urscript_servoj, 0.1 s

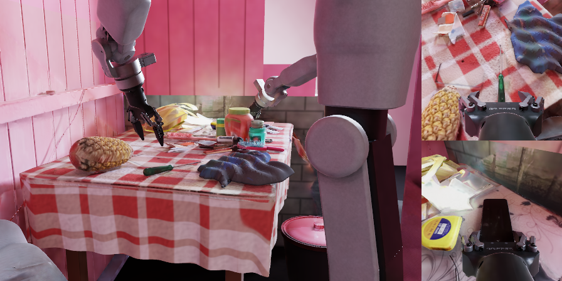R joints -7 46 -55 38 93 -13 6, 747 -556 21, 74 -19 -65, -25 -97 -1, 75. L joints -34 -35 100 -85 -40 7 53, 486 241 96, 1 -38 -92, -100 8 -4, 90. Camera -345 968 329, 63 -75 -21, -76 -64 0
servoj([-0.1224, 0.8113, -0.9562, 0.6706, 1.6264, -0.2307, 0.1128]) # right
rq_move(67) # right
servoj([-0.5978, -0.6042, 1.7487, -1.4914, -0.6988, 0.1309, 0.9200]) # left
rq_move(30) # left

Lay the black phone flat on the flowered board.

servoj([-0.1276, 0.8232, -0.9543, 0.6461, 1.6238, -0.2107, 0.1003]) # right
rq_move(170) # right
servoj([-0.5953, -0.6011, 1.7566, -1.4817, -0.6984, 0.1302, 0.9330]) # left
